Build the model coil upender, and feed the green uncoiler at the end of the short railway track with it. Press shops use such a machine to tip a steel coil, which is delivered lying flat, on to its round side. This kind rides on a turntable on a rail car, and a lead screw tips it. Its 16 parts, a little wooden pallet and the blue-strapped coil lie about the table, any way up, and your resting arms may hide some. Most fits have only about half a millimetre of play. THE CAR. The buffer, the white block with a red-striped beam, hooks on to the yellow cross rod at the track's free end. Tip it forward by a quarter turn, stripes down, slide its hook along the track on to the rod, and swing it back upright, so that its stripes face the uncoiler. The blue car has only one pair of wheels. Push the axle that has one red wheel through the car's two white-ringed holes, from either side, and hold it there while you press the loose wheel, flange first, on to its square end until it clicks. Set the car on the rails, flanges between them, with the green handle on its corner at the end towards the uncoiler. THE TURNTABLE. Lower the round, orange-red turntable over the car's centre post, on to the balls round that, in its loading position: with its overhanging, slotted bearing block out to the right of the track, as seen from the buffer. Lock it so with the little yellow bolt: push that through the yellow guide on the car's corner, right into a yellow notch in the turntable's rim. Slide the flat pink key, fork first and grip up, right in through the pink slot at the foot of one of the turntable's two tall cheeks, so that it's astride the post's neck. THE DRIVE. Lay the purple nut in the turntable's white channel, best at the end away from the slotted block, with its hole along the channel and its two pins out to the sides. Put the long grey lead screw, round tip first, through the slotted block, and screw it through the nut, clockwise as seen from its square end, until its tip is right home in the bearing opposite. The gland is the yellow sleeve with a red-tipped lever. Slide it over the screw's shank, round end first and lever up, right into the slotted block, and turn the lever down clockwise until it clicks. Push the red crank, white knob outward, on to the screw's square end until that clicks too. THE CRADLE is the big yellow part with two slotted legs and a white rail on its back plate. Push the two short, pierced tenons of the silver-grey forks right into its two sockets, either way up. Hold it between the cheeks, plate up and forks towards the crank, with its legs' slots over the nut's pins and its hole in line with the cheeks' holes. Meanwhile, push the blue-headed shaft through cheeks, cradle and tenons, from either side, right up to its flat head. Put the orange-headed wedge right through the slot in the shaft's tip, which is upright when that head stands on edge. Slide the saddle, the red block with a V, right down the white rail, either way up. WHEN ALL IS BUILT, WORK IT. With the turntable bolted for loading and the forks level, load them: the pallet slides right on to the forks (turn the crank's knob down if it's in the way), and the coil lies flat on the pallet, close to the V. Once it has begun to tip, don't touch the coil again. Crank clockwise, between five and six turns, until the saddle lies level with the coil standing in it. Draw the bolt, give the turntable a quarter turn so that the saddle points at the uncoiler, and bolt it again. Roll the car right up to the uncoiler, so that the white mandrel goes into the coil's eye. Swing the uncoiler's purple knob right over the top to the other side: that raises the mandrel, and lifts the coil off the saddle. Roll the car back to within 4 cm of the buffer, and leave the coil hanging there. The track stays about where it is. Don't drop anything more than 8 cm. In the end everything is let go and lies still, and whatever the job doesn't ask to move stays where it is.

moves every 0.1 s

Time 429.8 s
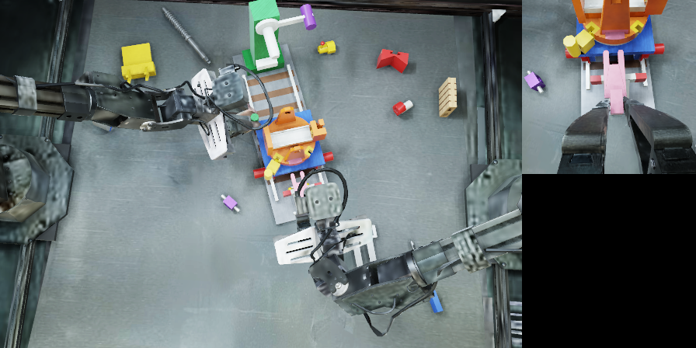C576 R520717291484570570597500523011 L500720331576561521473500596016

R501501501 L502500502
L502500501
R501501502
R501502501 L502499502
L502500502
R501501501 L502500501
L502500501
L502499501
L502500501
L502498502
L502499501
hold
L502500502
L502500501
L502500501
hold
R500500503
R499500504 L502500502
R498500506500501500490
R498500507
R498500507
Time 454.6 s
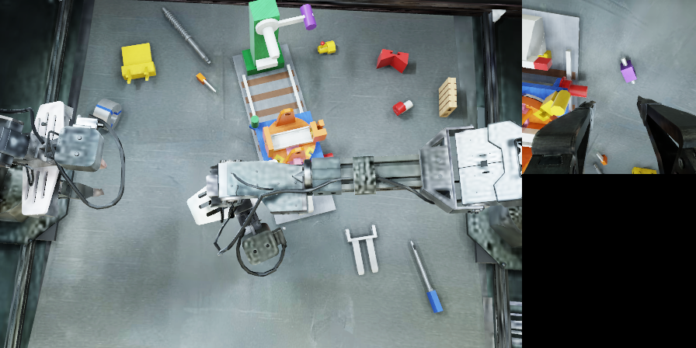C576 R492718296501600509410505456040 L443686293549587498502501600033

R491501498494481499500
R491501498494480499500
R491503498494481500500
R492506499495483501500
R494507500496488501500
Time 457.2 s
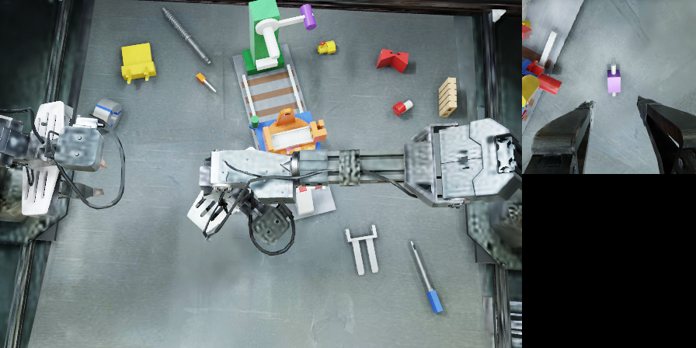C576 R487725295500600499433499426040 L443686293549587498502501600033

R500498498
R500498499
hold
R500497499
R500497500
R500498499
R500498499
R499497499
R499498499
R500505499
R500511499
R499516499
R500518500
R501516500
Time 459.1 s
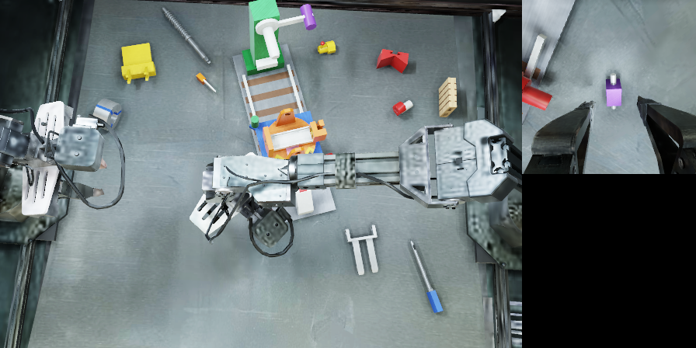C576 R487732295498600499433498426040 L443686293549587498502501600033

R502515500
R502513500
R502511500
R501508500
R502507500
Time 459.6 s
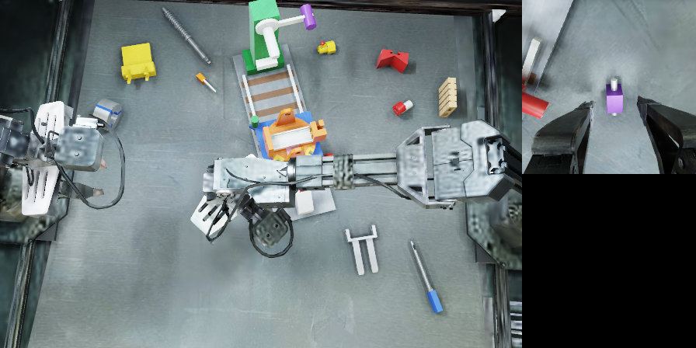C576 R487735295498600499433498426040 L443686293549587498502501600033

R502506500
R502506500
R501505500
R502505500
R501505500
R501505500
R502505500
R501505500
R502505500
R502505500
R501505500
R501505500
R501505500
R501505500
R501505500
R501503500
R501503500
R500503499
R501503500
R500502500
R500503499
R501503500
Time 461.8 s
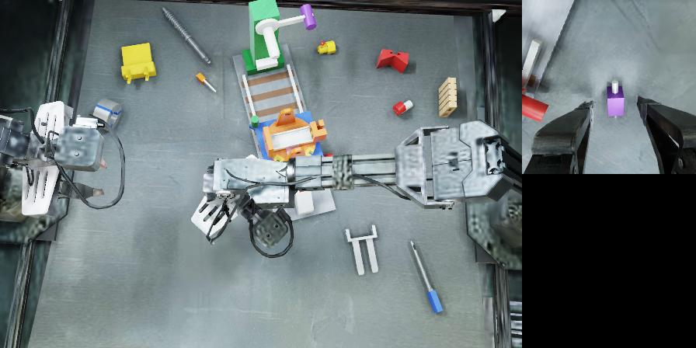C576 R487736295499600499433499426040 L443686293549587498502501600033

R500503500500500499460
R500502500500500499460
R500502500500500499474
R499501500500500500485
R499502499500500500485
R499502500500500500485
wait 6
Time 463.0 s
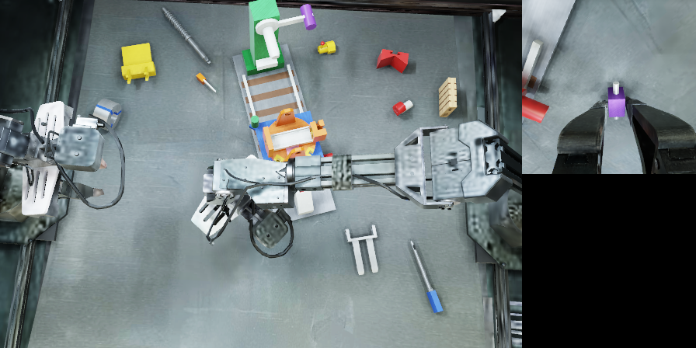C576 R487736295499600499433499426015 L443686293549587498502501600033

hold
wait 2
R501486501500501500490
R503472503500502499490
R505457509500505500490
R506445514500508502490
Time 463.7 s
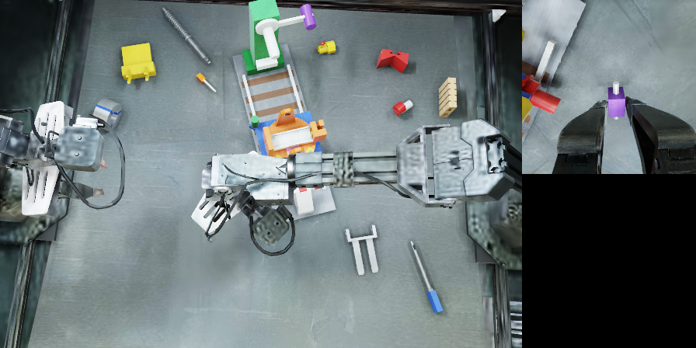C576 R489730297503600499431501428015 L443686293549587498502501600033

R509437521500512504490
R514436525500515504490
R519440529501517504490
R524445529501518503490
R528457527500518502490
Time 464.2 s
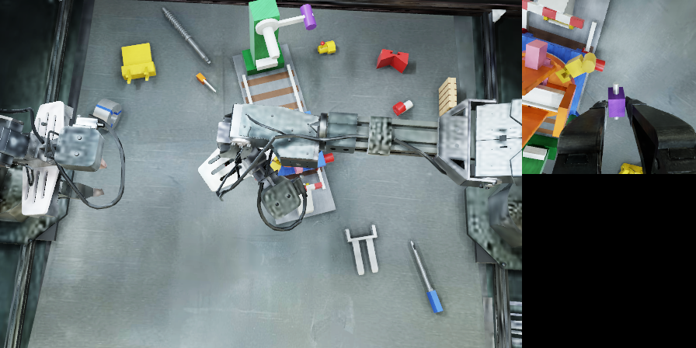C576 R496709308500600499416499445015 L443686293549587498502501600033

R530466526500518501490
R524477520500513501490
R524485518501513501490
R524490516501513502490
R521491515501511502490
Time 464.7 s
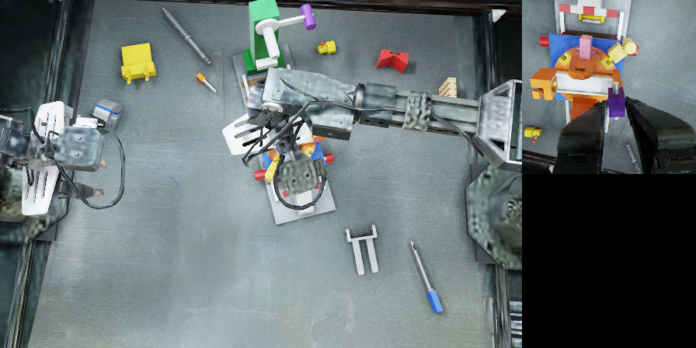C576 R507703316500600500407500464015 L443686293549587498502501600033

R518496513501509502490
R515500510500508501490
R513501507500507501490
R509499504500505501490
R506500502500503502490
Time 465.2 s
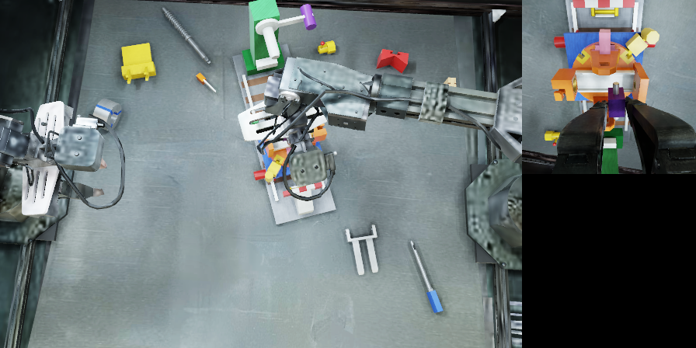C576 R512705320500600500404500473015 L443686293549587498502501600033

R504502501
R504503501
R503503501500502501490
R503503500
R503501501
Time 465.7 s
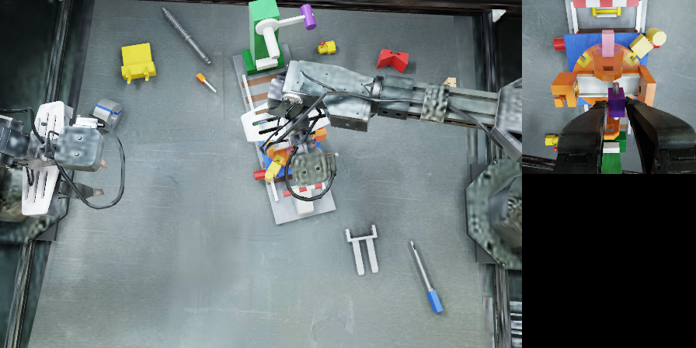C576 R513708320500600500403500474015 L443686293549587498502501600033

R502499500
R502497500
R502497501
R502496501
R501496500
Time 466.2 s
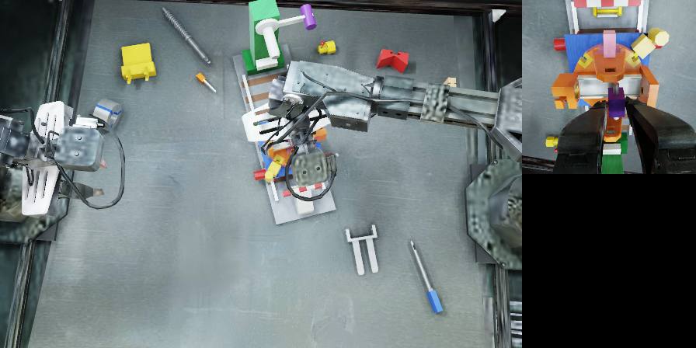C576 R513709320500600500403500474015 L443686293549587498502501600033

R501496500
R501496499
R501496499
R501496499
R501496499
R501496499
R501496499
R500496499
R500497500
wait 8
R500500500501501501490
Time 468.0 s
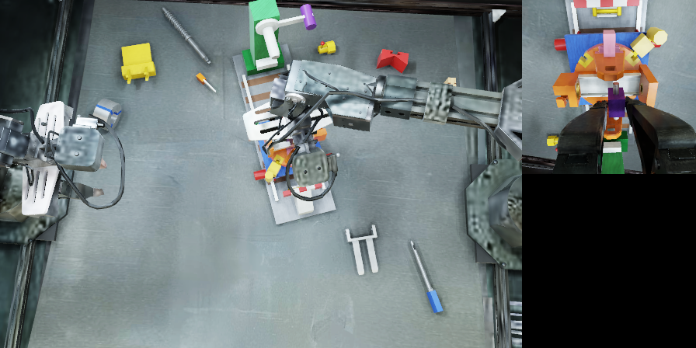C576 R513708320499600500403499475015 L443686293549587498502501600033

R500503501
R500506500
R500508500
R501509500
R502511500
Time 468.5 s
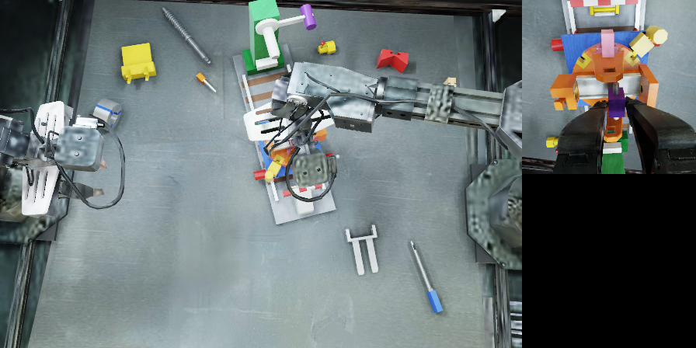C576 R513709321497600501403498476015 L443686293549587498502501600033

R501511499
R501508500
R501506500
R501506499
R501506500
R501506499
R501506499
R501505500
R501505499
R501504500
R500504500
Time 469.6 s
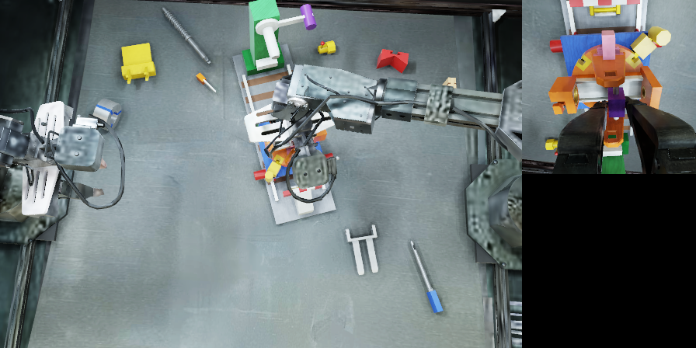C576 R513711321497600501403498476015 L443686293549587498502501600033

R501504500
R501503500
R500503500
R500504500
R501503500
R500503500
R501503500
R500504499
R500503499
R500504499
R501503500
R501503500
R500503500
R500503499
R501503500
R501504500
R501504500
R500504499
R501504500
R501503500
R500502499
R500503499
R500502500
R500502500
R500502500
R500502499
R500502499
R500502499
R500502500
hold
R500502499
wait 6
R500502500
R500503500
R500505499
R500505500
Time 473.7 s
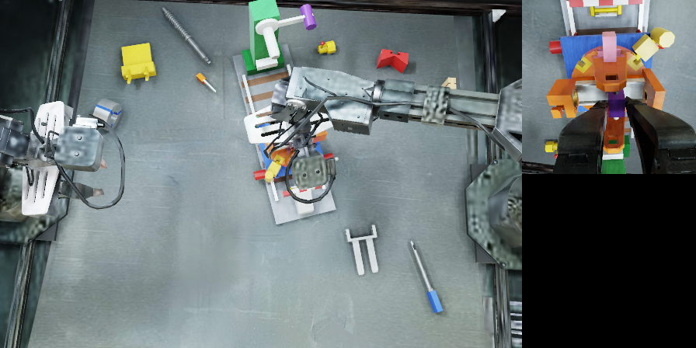C576 R513713321498600501403498476015 L443685293549587498502501600033

R501506500
R500506499
R501506500
R501506500
R501504500
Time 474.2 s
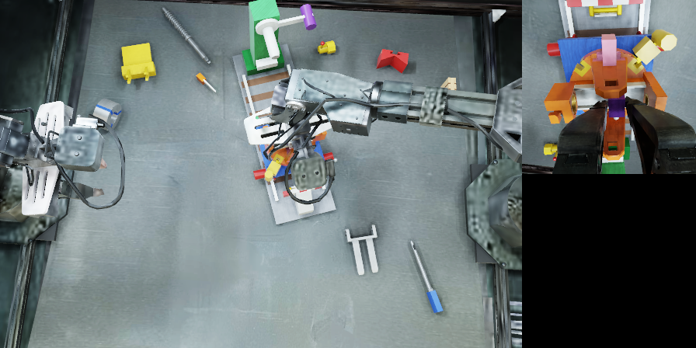C576 R513714321498600501403498476015 L443685293549587498502501600033

R500503500
R500503500
R501504499
R501503499
R501503500
R501503500
R500502500
R501503499
R501503500
R501503500
R500503499
R501503500
R500503499
R501503499
R501503500
R501503499
R501503500
R500502500
R500500500
hold
R500502500500500500514
R500501500500500500511
R500502500500500500508
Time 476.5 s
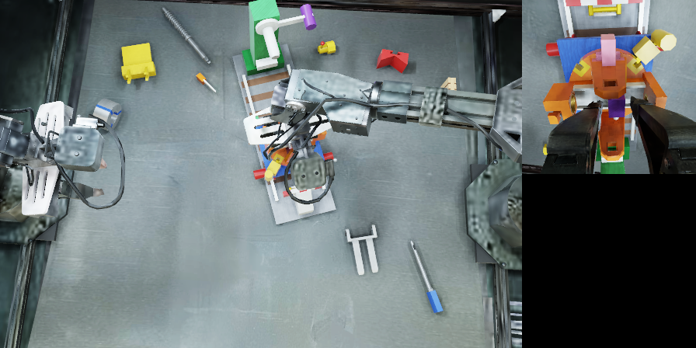C576 R513714321497600501403498476026 L443685293549587498502501600033

hold
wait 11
R501486499 L511500511505503503500
R502474498500502500500 L522499521510507506500
R500474498 L519499519508505505500
R500470497501503504500 L519499521506505505500
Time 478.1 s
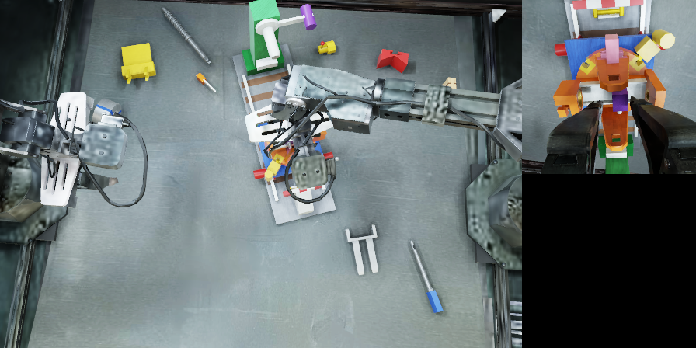C576 R514711320500600501402500479025 L449686299544590503510492599033

R501469494501505505500 L522499525507507506500
R502469495501506505500 L522500527507506507500
R504472493500508505500 L520502529506507507500
R506475492500510505500 L521503532506508507500
R507476490500511505500 L521504535506508507500
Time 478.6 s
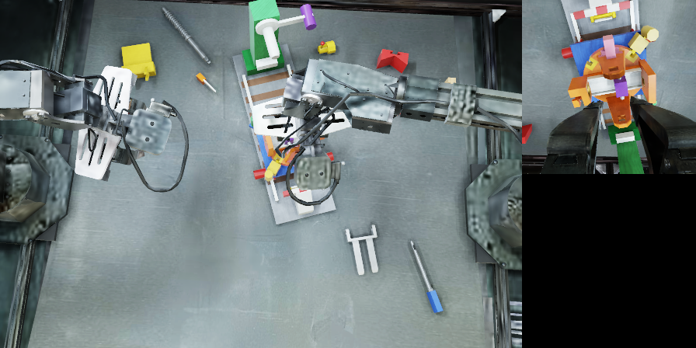C576 R516701318495600502400495492025 L458688311534594508524483595033

R510480488500511505500 L519506536505508507500
R511482488500511505500 L516506537504508507500
R511483489500512505500 L515507538503507507500
R507487493500508504500 L510502524502504504500
R508489492500508504500 L508503525501504503500
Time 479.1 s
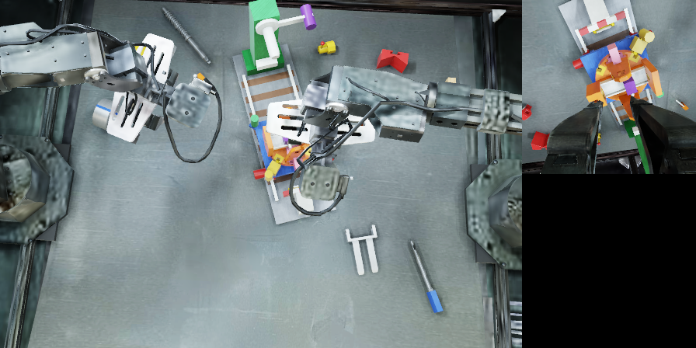C576 R521696314491600503401490509025 L465692325525596510537481591033

R510488491500510505500 L509506529502507504500
R511485489499512506500 L509509538502507506500
R507489492500507504500 L506504525501504503500
R507490492499508504500 L504505526500504503500
R510490491499510505500 L503507530500506503500
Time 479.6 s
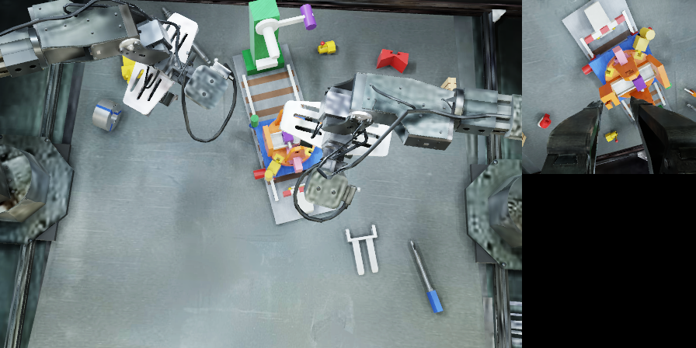C576 R525693311487599504404486525025 L469697337518598510548482586033

R512488490498512506500 L503510538500507504500
R507490493499507504500 L502505525500504502500
R507492493499507504500 L500506525500504502500
R510492491498510504500 L500508529500506503500
R512490490498512505500 L498512536499506504500
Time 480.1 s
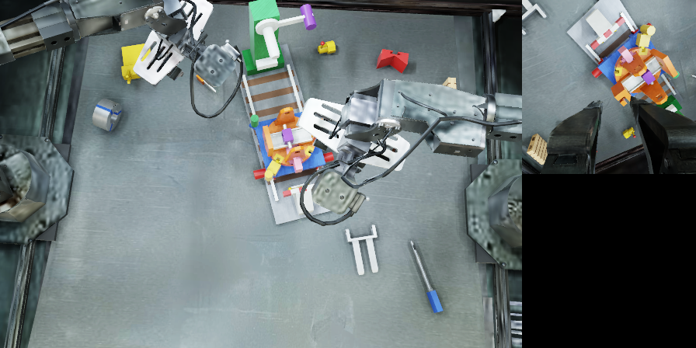C576 R529690307482598505410481540025 L469703351512599508558486580033

R513491490498512505500 L496512538498506503500
R513492489497512506500 L494513537498506503500
R513492490497512506500 L493513537498506503500
R507494493498508504500 L496506523499504501500
R507496492498508504500 L494506522499504501500
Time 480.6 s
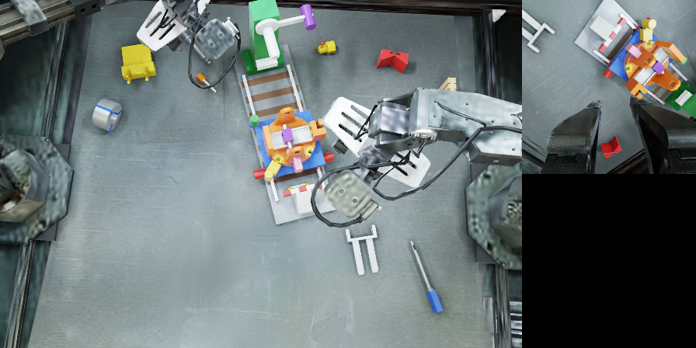C576 R535687304477597506421478556025 L467711365506600505566493575033

R510496493498510504500 L493509526499506501500
R512495491497511505500 L490512533498506501500
R513494491496512506500 L487515534498505501500
R513495490495513506500 L486517532497505501500
R512496491496512505500 L489515526498504500500
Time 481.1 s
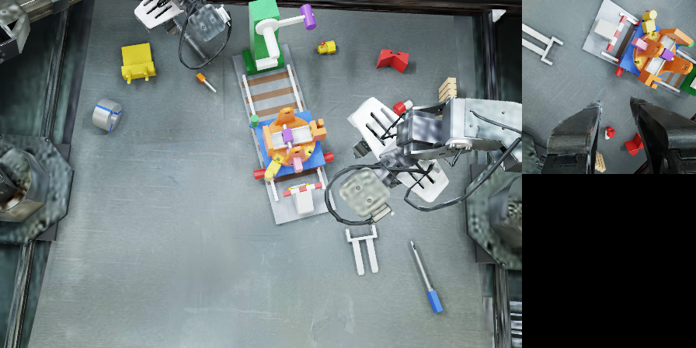C576 R540685300471596506435476572025 L463720378502600500574499568033

R514497490495513505500 L490518522498504500500
R517498489494515506500 L491522519499504499500
R511499492496511504500 L495513513
R511499492495511505500 L497502506
R513500491494514505500 L501494502
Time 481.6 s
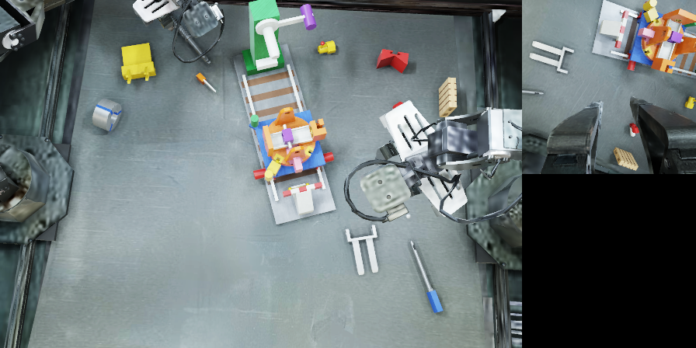C576 R547684297466594506453478586025 L460729385501600498576501564033

R517500490492517507500 L501493500
R517501490492517507500 L501492500
R517503491491517506500 L501492500
R517504491491516506500 L500492499
R510504494494511504500 L501491500
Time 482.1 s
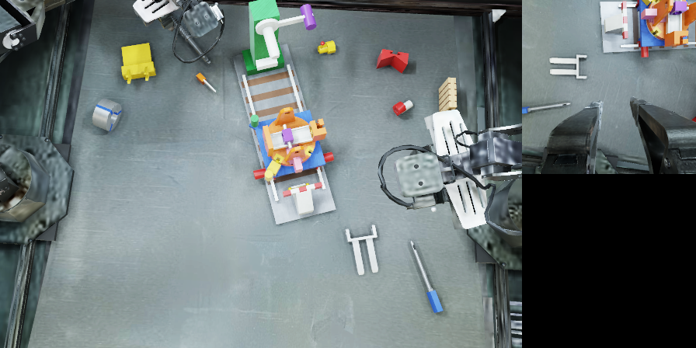C576 R555684293458591505480486597025 L460729385501600498576501564033

R508503494495509503500 L501492500
R508505494495509503500 L500492499
R508504494494510503500 L500492500
R504503496496506502500 L500492499
R503504497497505501500 L500491500
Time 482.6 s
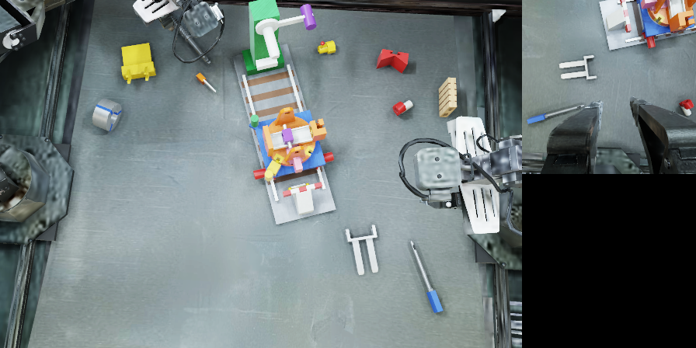C576 R559685291454589504494493600025 L460729385501600498576501564033

R503503497496505502500 L501491500
R504504496496506502500 L500491500
R504504496495507502500 L500492499
R503504496496506502500 L500492500
R501503498498503501500 L501491500
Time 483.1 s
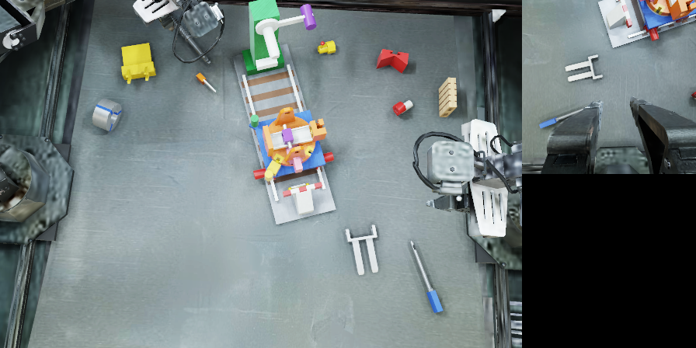C576 R562686289451587503504499600025 L460729385501600498576501564033

R499503498 L501491500
R497502499 L500492499
R497502500 L501492499
R497501499 L500491500
R497502500 L500491500
R497502499 L501491500
R497501499 L500492499
R497501500 L500492499
R497502500 L500492499
R497501500 L500491500
R497501500 L500491500
R497502500 L501491500
R497502500 L500492499
R497502500 L500492499
R497502499 L500492499
R497501500 L501491500
R497502500 L500492499
R497501500 L500492499
R497502500 L500492499
R497502500 L500492499
R497502499 L500492499
R497502500 L500492500
R497502499 L500492500
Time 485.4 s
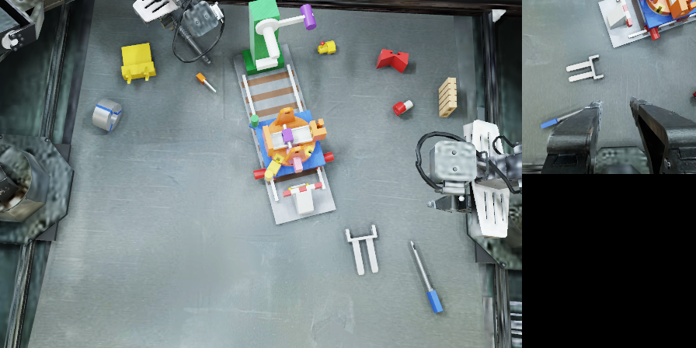C576 R562686289451587503505499600025 L460728385502600499577500564033

R497502500 L500494500
R497502500 L499495500
R497501499 L499495500
R497502500 L499497500
R497502500 L499498500
R497502500 L499498500
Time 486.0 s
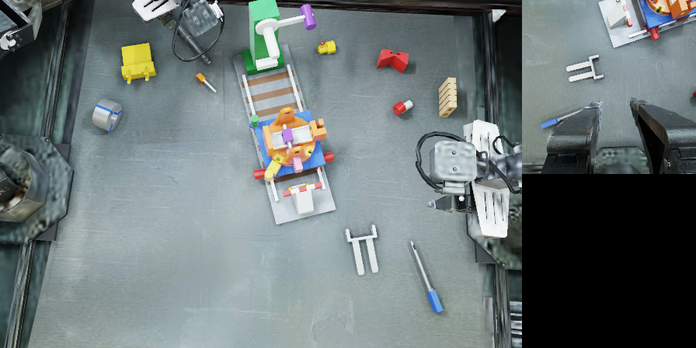C576 R562686289451587503505499600025 L461727385502600499576499564033

R497501500
R497502500
R497502500
R497501500
R497502500
R497502499
R497502500
R497502499
R497502500
R497501500
R497502500
R497502500
R497501500
R497501499
R497502500
R497501500
R497501500
R497502500
R497501499
R497501500
R497502500
R497501499
R497502500 L501508500
R497501499 L500515500
R497502499 L500517499
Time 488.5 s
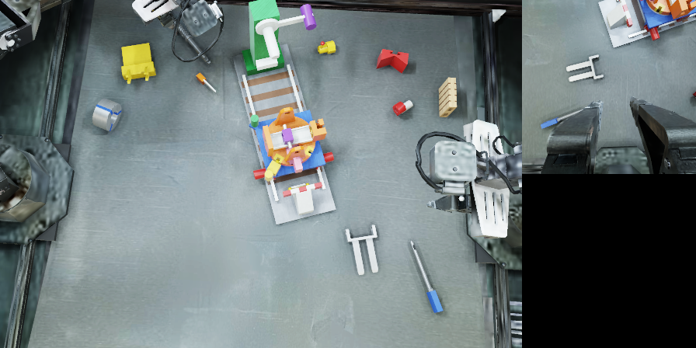C576 R562686289451587503505499600025 L461728385503600500576498565033

R497501500 L499519499
R497502500 L499519498
R497501499 L499518498
R496502500 L499514498
R497501500 L498513498
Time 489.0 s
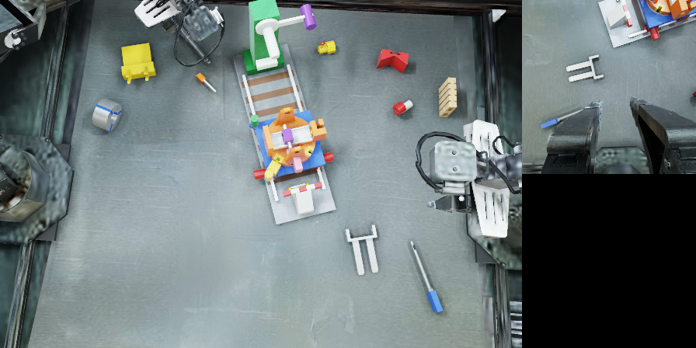C576 R562686289451587503505499600025 L461732385503600500576498565033

R497502500 L498513498
R497501500 L498515498
R497502500 L499515498
R497501500 L498512498
R497502500 L499509497
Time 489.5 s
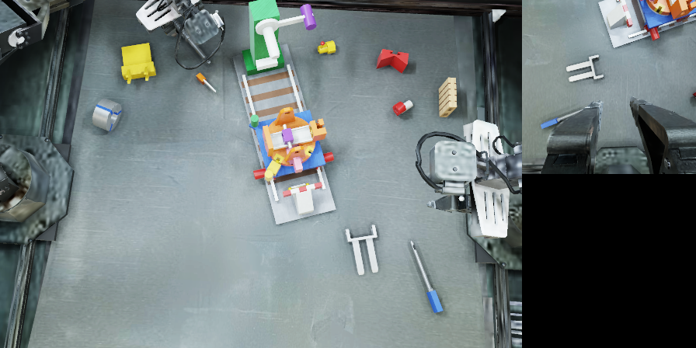C576 R562686289451587503505499600025 L461735385503600500576498565033

R497501500 L499507498
R497501500 L498508498
R497501500 L499507498
R497501500 L499506498
R497502500 L499507497
R496502500 L500505498
R497502499 L499504499
R497501500 L500504499
R497502500 L500504499
R497501499 L500504499
R497501500 L500503499
R497502500 L500503499
R497501500 L500503499
R497502499 L500503499
